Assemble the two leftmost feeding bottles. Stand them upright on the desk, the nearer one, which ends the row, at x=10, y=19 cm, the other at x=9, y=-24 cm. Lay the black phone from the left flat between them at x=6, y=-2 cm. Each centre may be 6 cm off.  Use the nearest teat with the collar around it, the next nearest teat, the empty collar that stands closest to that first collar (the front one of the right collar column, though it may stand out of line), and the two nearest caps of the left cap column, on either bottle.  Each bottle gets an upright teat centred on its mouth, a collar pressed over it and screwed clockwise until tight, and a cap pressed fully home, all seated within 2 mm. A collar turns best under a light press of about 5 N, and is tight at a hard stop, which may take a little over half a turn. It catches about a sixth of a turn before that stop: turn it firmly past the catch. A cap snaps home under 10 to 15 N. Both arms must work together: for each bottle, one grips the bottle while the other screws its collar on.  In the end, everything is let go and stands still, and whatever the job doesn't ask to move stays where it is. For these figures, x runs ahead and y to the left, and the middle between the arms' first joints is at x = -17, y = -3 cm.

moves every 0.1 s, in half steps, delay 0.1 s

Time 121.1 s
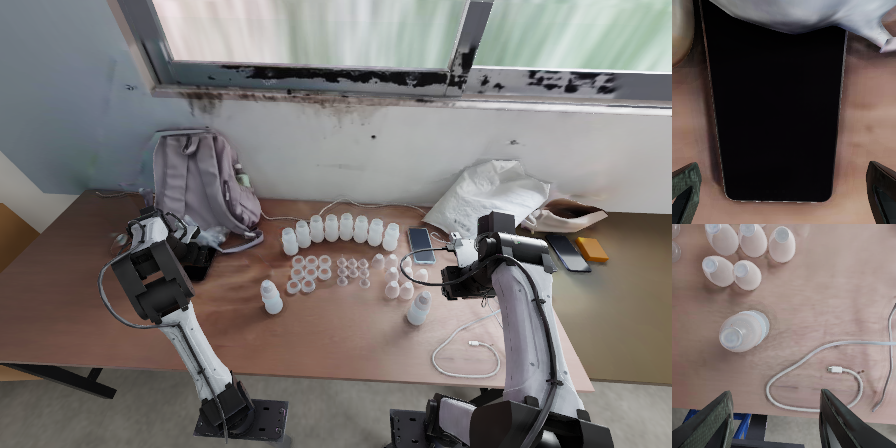C548 R572648326499596529600499506053 L380689378500597523600501498098

hold
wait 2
L497512501
L496524505
L497524503
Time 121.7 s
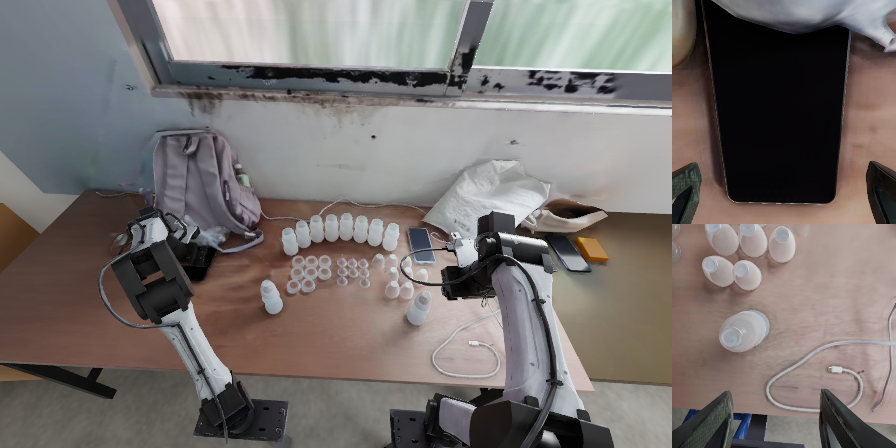C548 R572648326499596529600499506053 L380690379499597523600502497098

L498524499
L498520499
L497514501
L501516498
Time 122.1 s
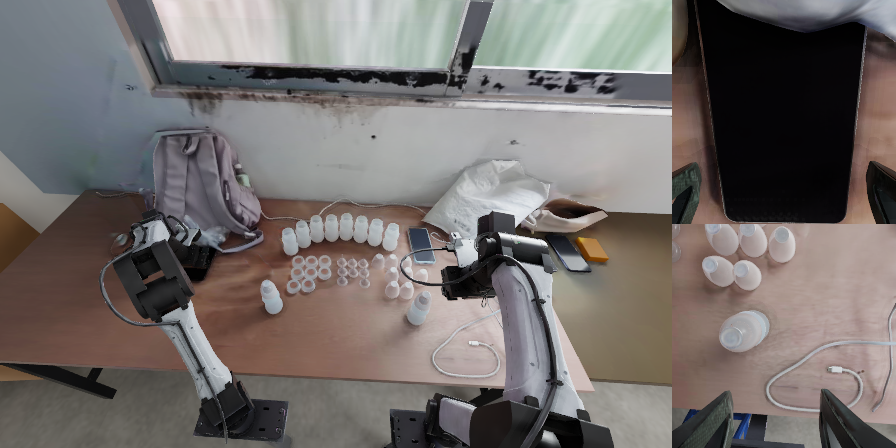C548 R572648326499596529600499506053 L379693379499597523600501497098

L501516498
L501514498
L501516498
L501518498
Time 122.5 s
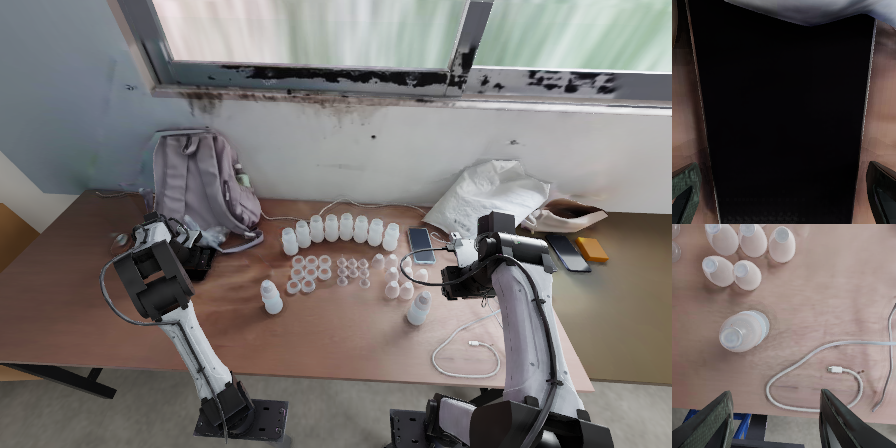C548 R572648326499596529600499506053 L379695379499597523600501497098

L501516498
L501512498
L501506498
hold
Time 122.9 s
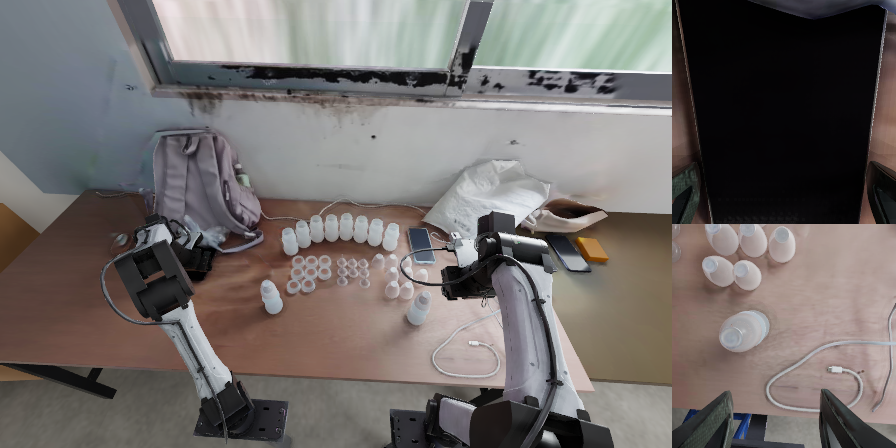C548 R572648326499596529600499506053 L379697379499597523600501497098

hold
hold
hold
L501502498
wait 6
L501502498501498498460
L501502498501498498460
L504502500501500498460
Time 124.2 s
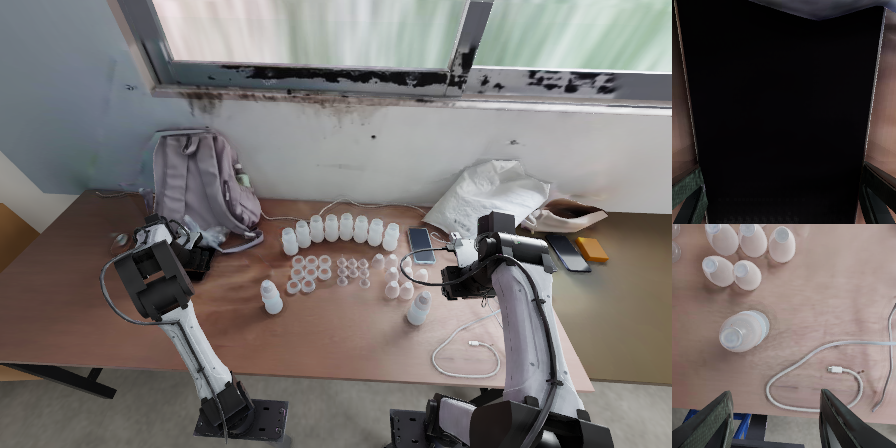C548 R572648326499596529600499506053 L379697379499597523600502497087

L503502499501500498460
L503502499501500498460
L503496482
L502490464
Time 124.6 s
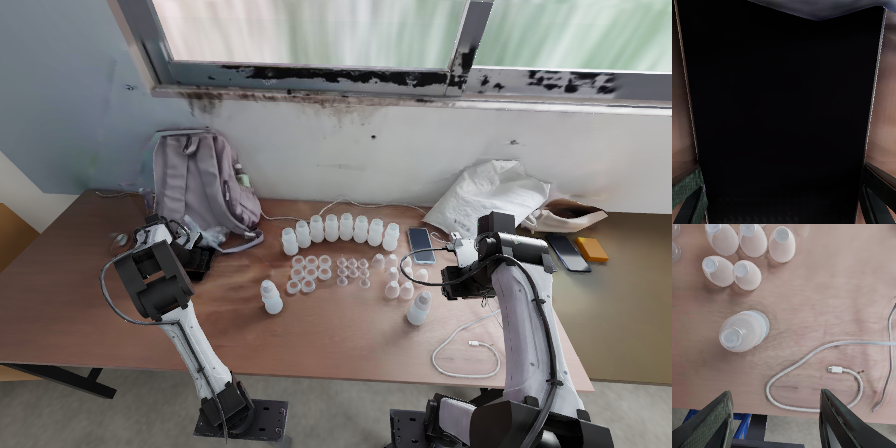C548 R572648326499596529600499506053 L379697379499597524600502498087

L503482436
L501472420
L500472442
L514450452
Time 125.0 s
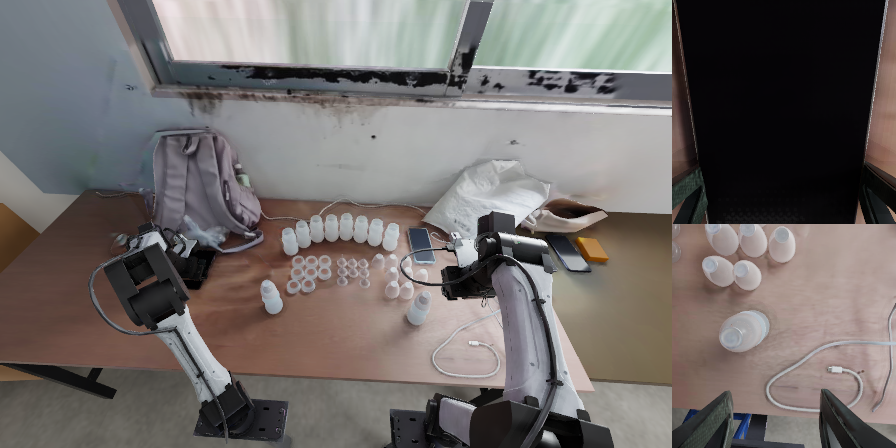C548 R572648326499596529600499506053 L380697369501598522600500498088

L533428453
L556394454505500504490
L567364469510500508490
L568342487516500513490
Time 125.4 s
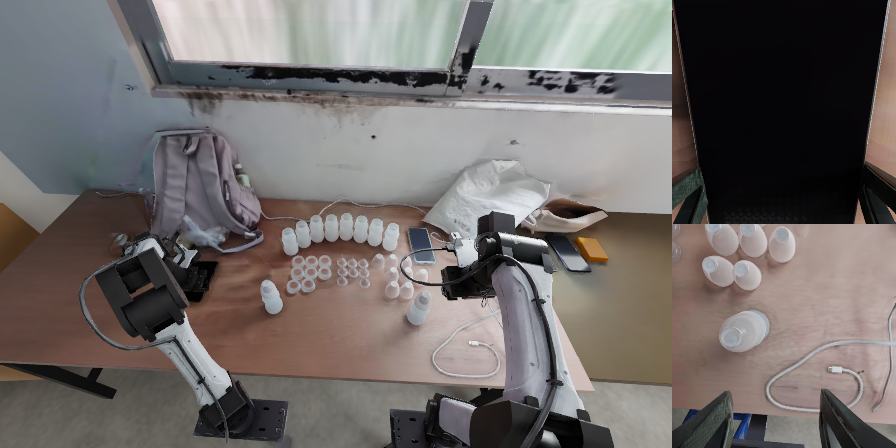C548 R572648326499596529600499506053 L387694357506599515600495499087

L576336495520500515490
L584344489517500511490
L585354483515498511490
L590364481515496511490
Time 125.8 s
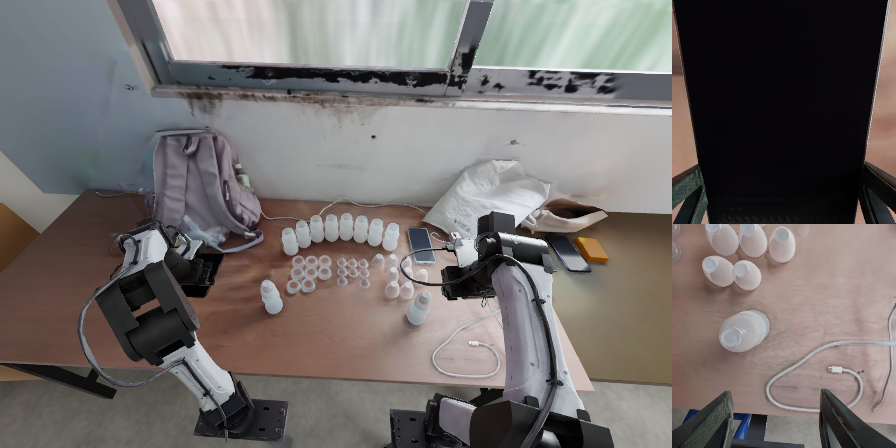C548 R572648326499596529600499506053 L400674352504599517600497498087

L593370478515496511490
L588388480516494509490
L579406483516494509490
L574418483516494509490
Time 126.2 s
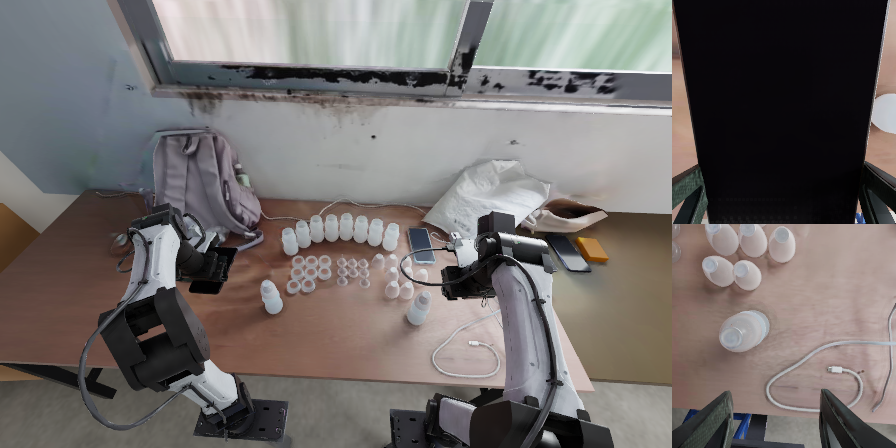C548 R572648326499596529600499506053 L415660347502599517600498497087

L551436486514494508490
L554444484513494505490
L562448480513494505490
L581448473511496505490
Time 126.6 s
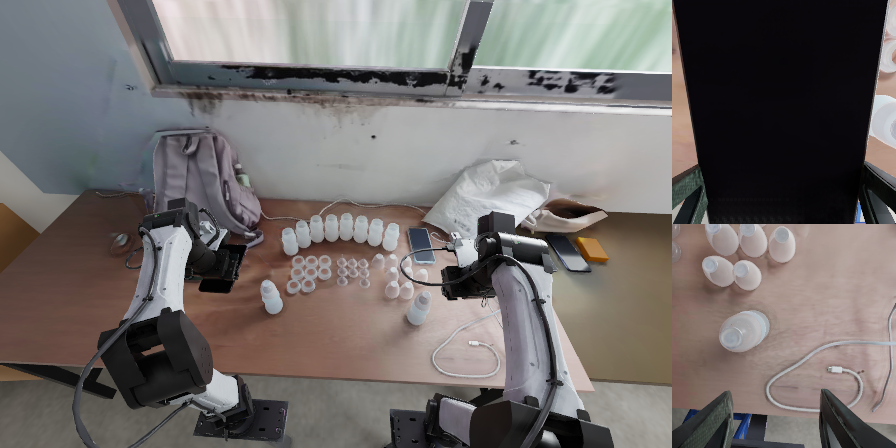C548 R572648326499596529600499506053 L425655344501598517600500497087

L560448481516496504490
L555454482516494504490
L563460478513494505490
L581462473512494503490
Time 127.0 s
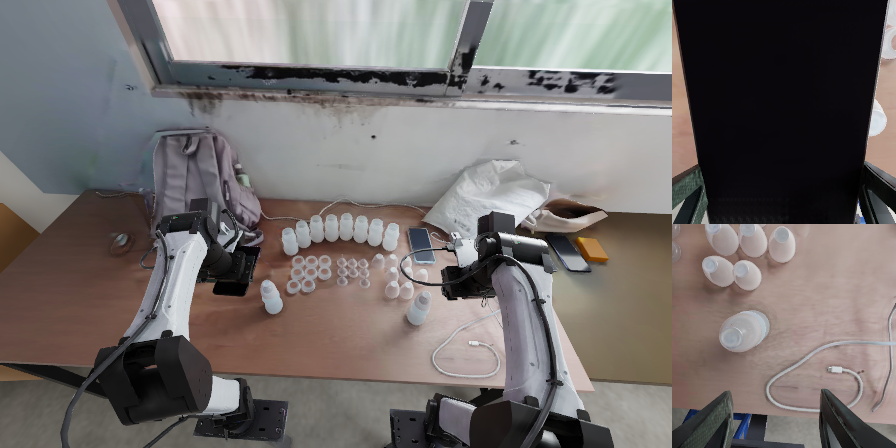C548 R572648326499596529600499506053 L436652341500598517600500496087

L556462480514492504490
L554462479516490502490
L559466477514492504490
L575466470514494504490
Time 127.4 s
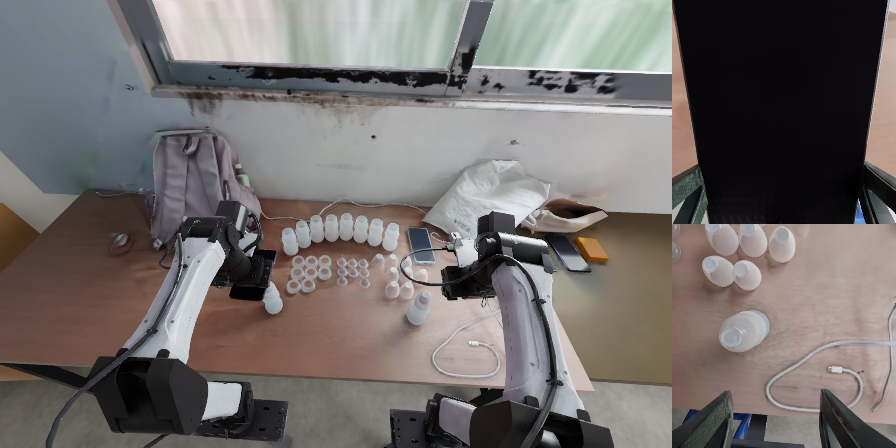C548 R572648326499596529600499506053 L448652337500599517600501495087

L552466478514492502490
L550470479514488502490
L557474478514488502490
L572478472515492500490
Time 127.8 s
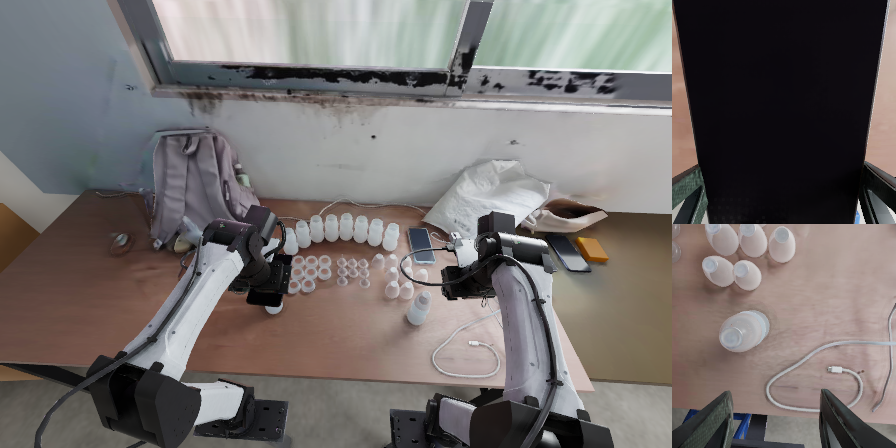C548 R572648326499596529600499506053 L459651333499599517600502494087

L549474481515490500490
L545484484515488500490
L552492485515488500490
L567504480514492497490
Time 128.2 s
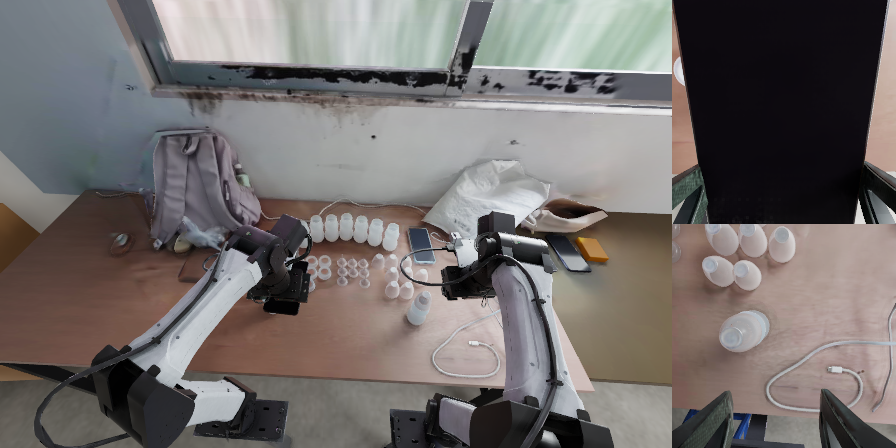C548 R572648326499596529600499506053 L469653328497599517600504494087

L548496494514490497490
L543508496512490496490
L547520496513490499490
L558532490512494498490
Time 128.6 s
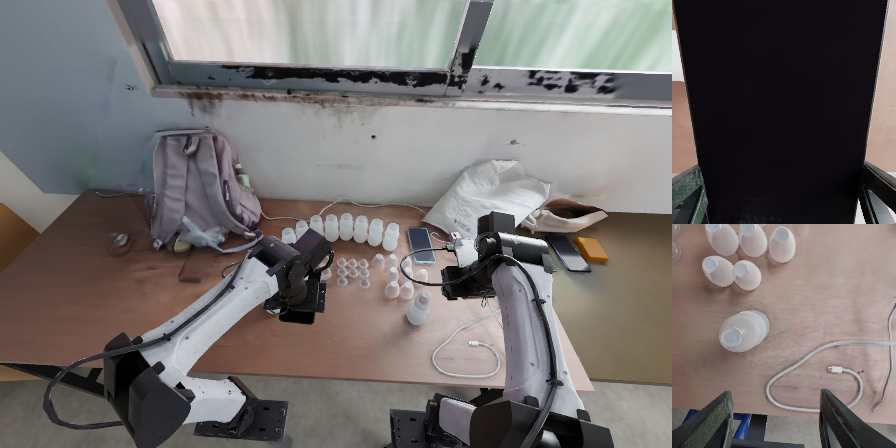C548 R572648326499596529600499506053 L478658325497598518600504495087

L541518495512494498490
L538520498512492498490
L541528500512492496490
L552542495510494498490
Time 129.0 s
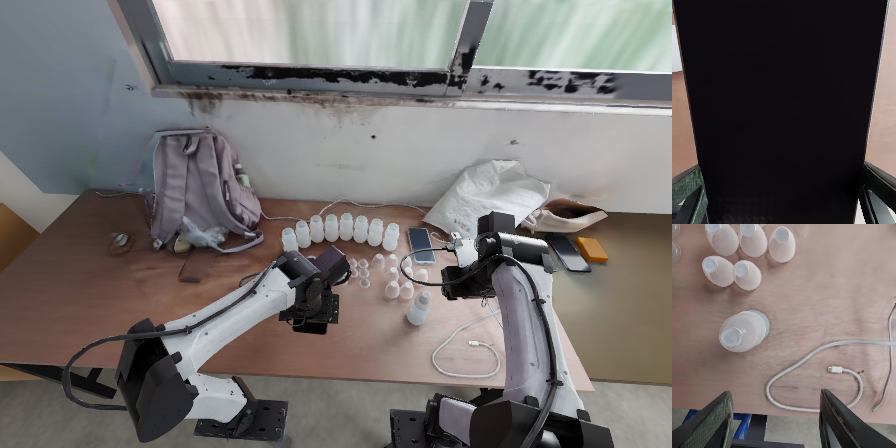C548 R572648326499596529600499506053 L486666322496598517600505496087

L536526497510494498490
L537524500510496498490
L543530501512496496490
L551544497510498496490
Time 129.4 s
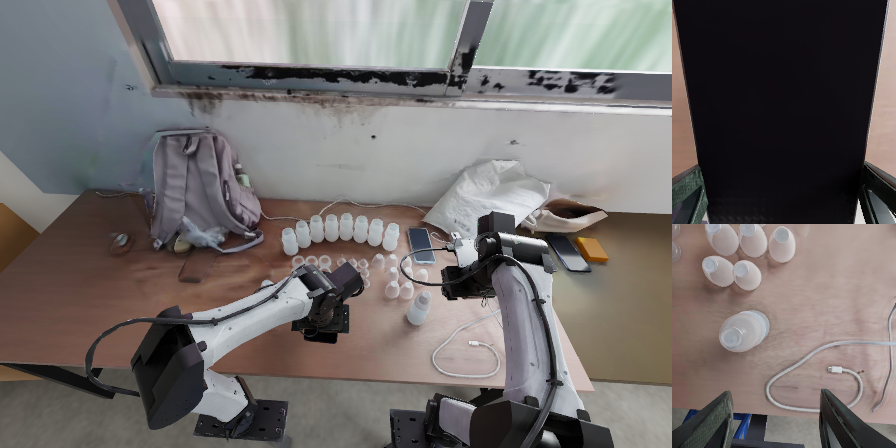C548 R572648326499596529600499506053 L492675320496599517600505497087

L541550495510496498490
L532544502510496498490
L524522505510496498490
L518516509512496496490
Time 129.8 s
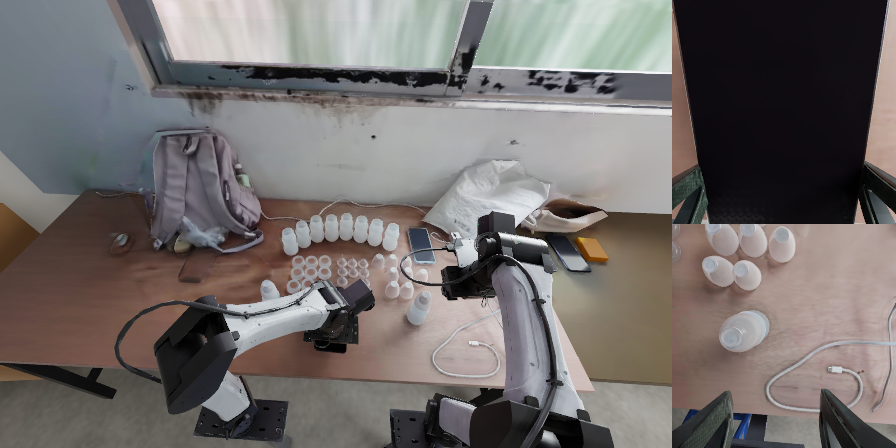C548 R572648326499596529600499506053 L496687318495599516600506497087

L519512512513498495490
L517512511512500496490
L515510511512500498490
L516496513512500496490
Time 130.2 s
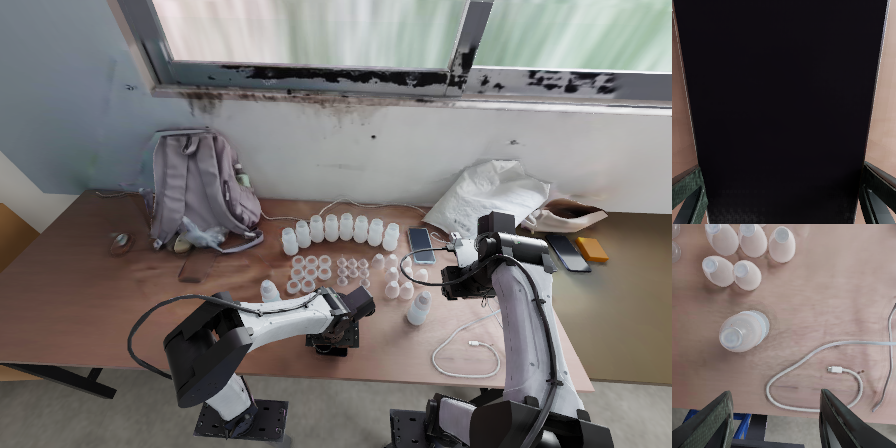C548 R572648326499596529600499506053 L497693318495599516600505498087

L514492512512500496490
L515492515512500496490
L515496515512500496490
L515498515512500496490
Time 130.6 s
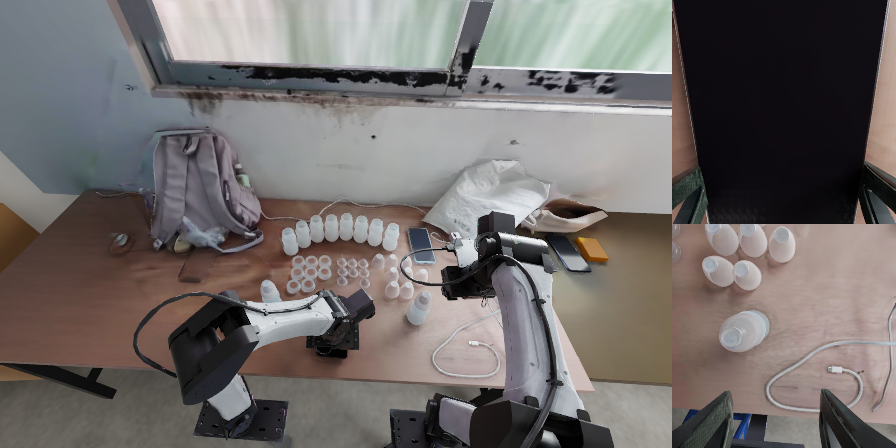C548 R572648326499596529600499506053 L497696318495599516600506498087

L514498512510500496490
L511500509510500498490
L510496506507500499490
L509494504506500500490
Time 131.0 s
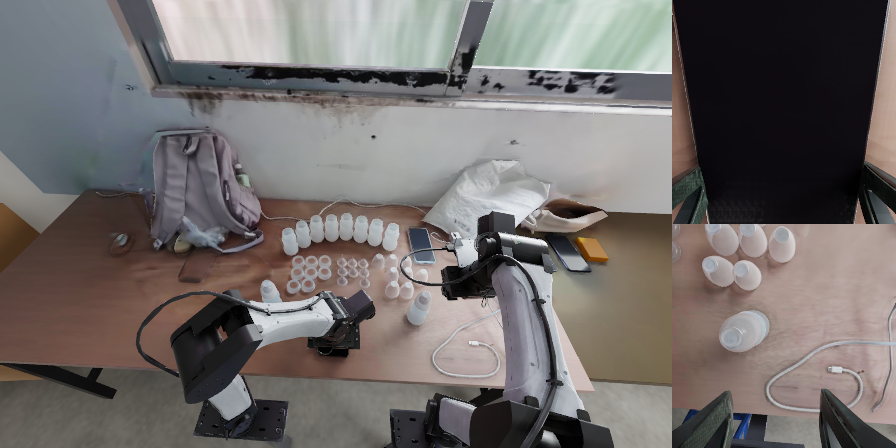C548 R572648326499596529600499506053 L498697319496598518600504499087

L507494503
L507494503
L507494503
L507494503
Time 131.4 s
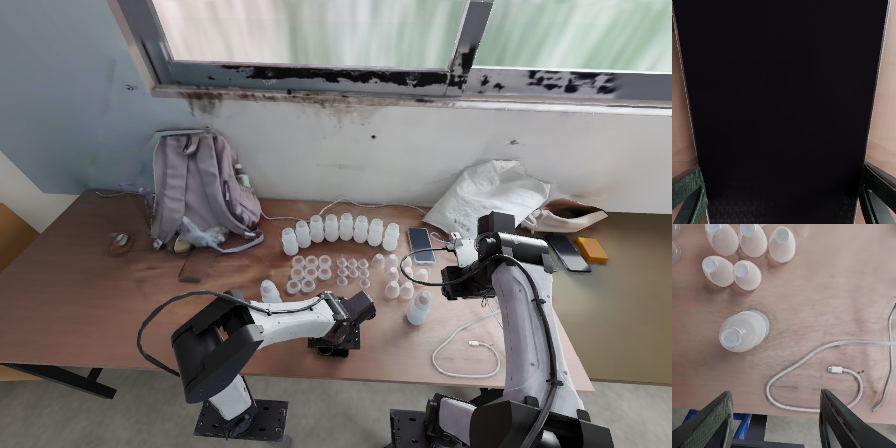C548 R572648326499596529600499506053 L498697319496598519600505499087

L507492503
L507492503
L507492505
L507492505
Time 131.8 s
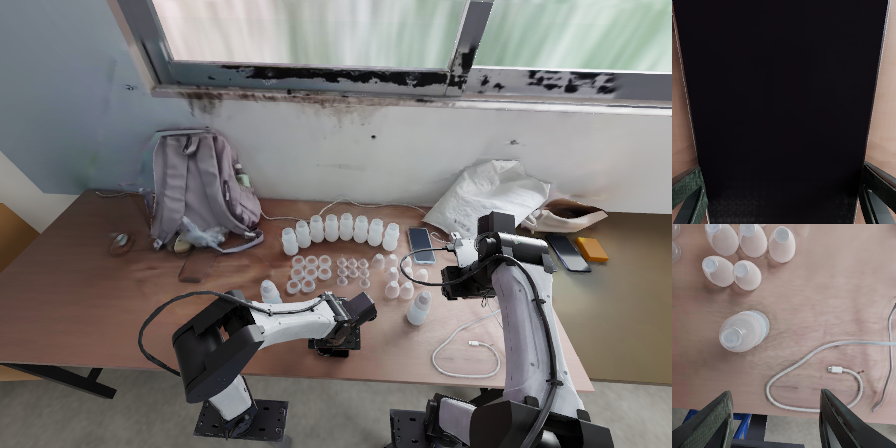C548 R572648326499596529600499506053 L498697319495598520600505499087

L507492505
L507492505
L507492505
L507492505502502496514
L507492505502502496512
L507494505502502496510
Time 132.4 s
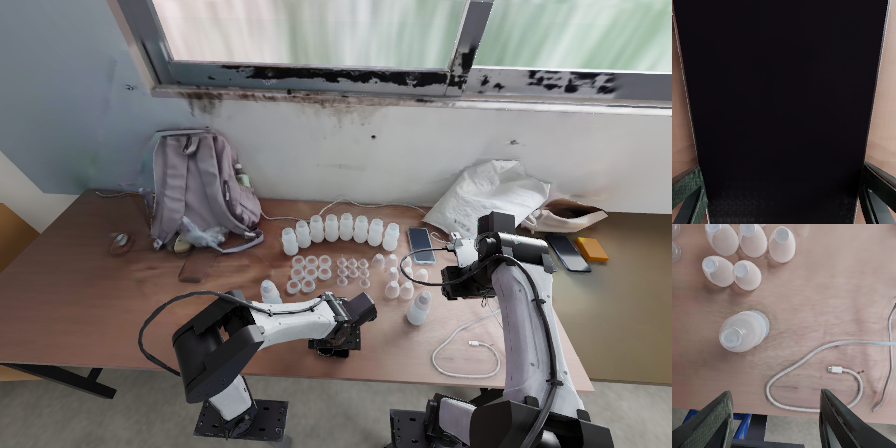C548 R572648326499596529600499506053 L498697319495598520600505499093

L505494504
L503496503
L503496503
L505488504
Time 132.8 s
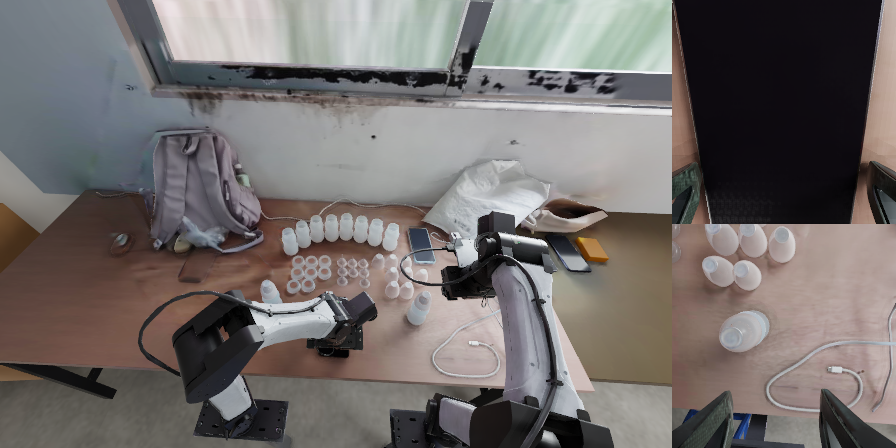C548 R572648326499596529600499506053 L499697319495598520600505498098

L508480506
L508468506
L503460503
L497430501
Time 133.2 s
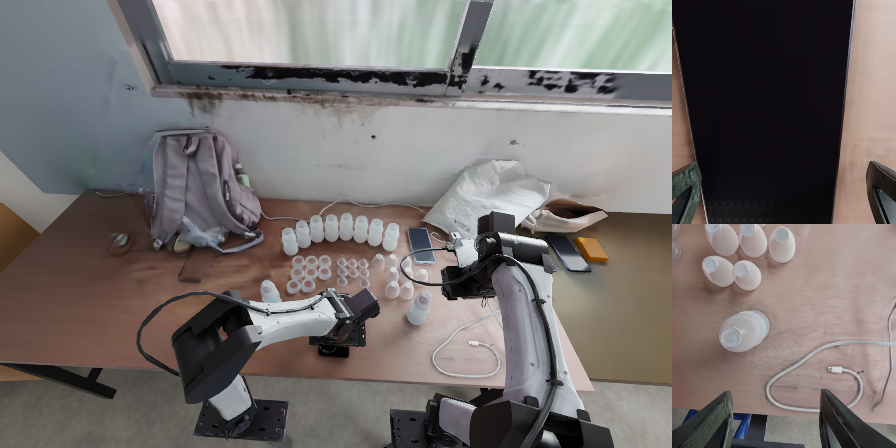C548 R572648326499596529600499506053 L501694320497598521600503498098

L497402501503498499500
L493376506512500496500
L485368511519498495500
L472368515525498497500
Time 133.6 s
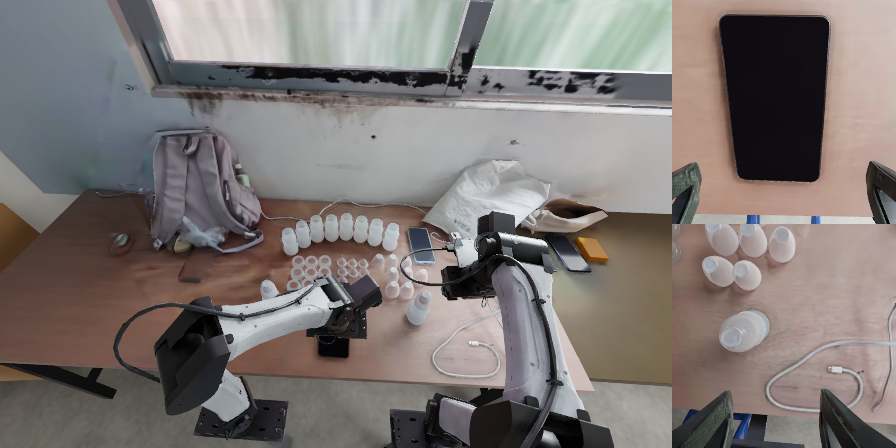C548 R572648326499596529600499506053 L500677320497597523600504498098

L470370516526498500500
L470388514523498501500
L475404513523500501500
L484446508514500504500
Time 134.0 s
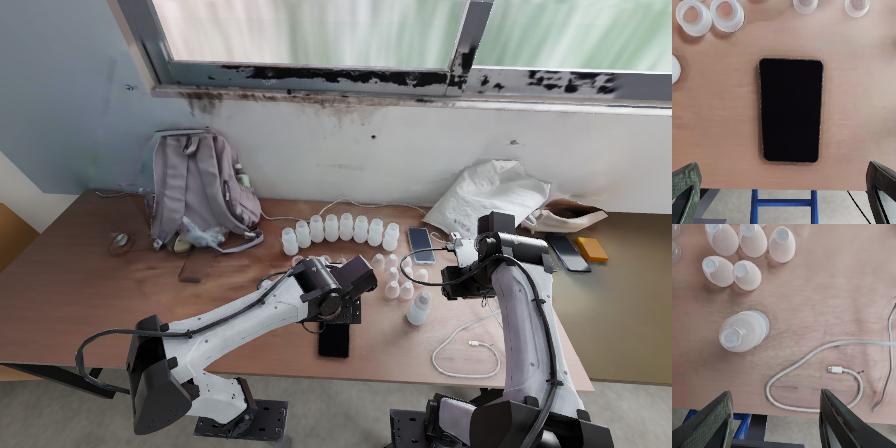C548 R572648326499596529600499506053 L495655322499594534600502499098

L490476504508500506500
L493498501502500505500
L494504500
L494504498
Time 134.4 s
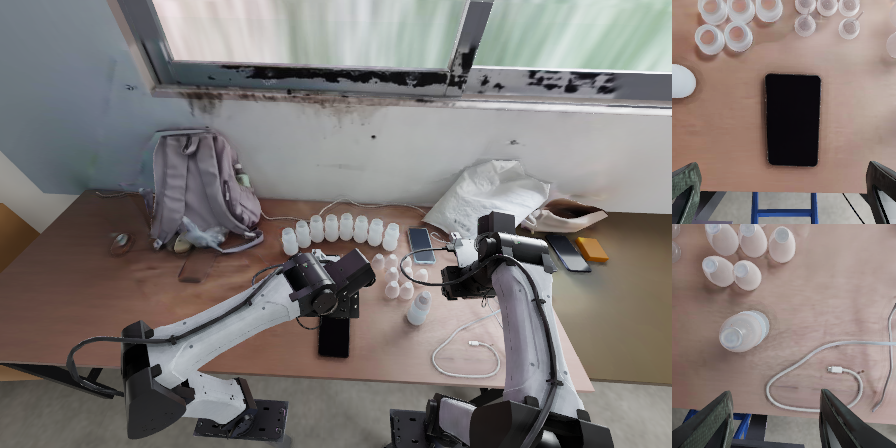C548 R572648326499596529600499506053 L494650323499592539600501499098

L494504498
L494504498
L496504498
L498504499
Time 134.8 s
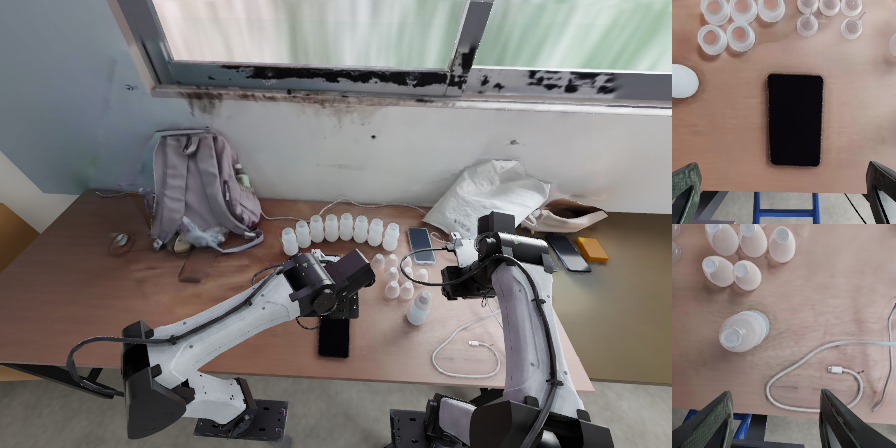C548 R572648326499596529600499506053 L494650323498592539600502499098

hold
hold
hold
hold
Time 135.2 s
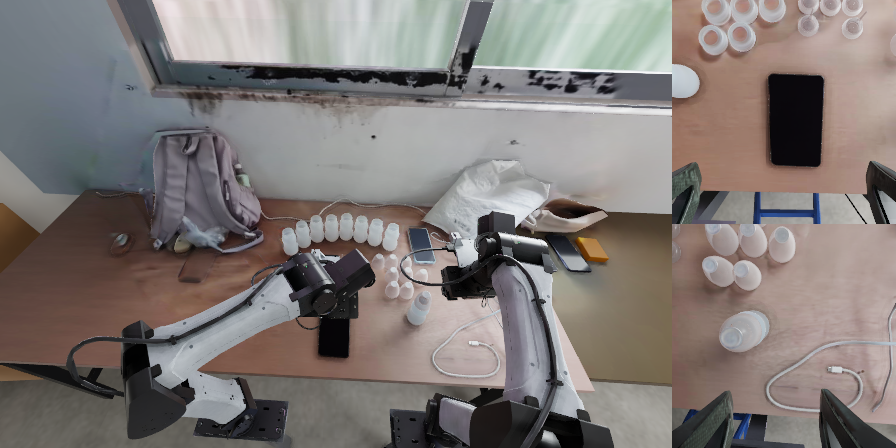C548 R572648326499596529600499506053 L494650323498592539600503499098

hold
hold
hold
hold
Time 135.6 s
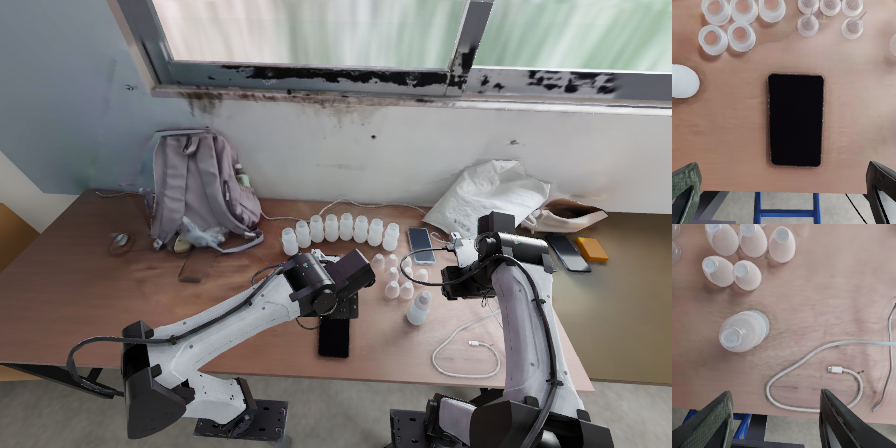C548 R572648326499596529600499506053 L494650323498592539600503499098

hold
hold
hold
hold
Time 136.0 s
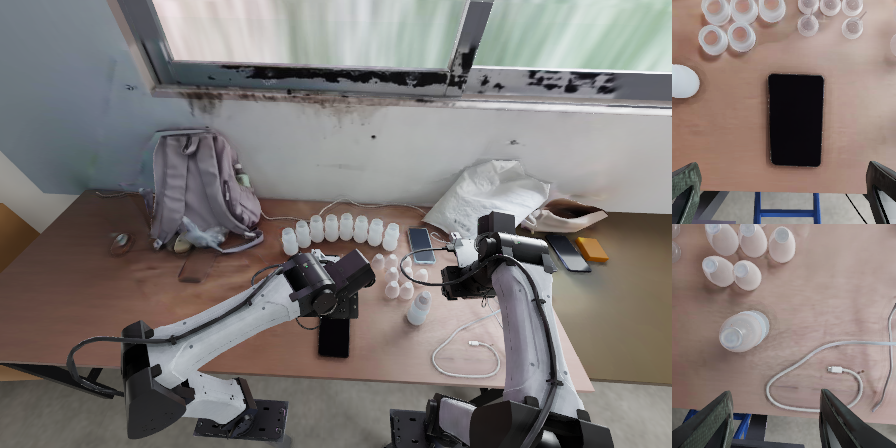C548 R572648326499596529600499506053 L494650323498592539600503499098

done
